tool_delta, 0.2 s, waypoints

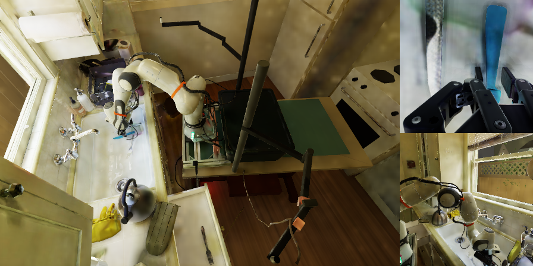R -615 1261 886, 0 100 0, 42 0 -91, 30. Camera 1273, 0 81 58, 100 0 0

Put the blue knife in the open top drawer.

R502501502500500499501
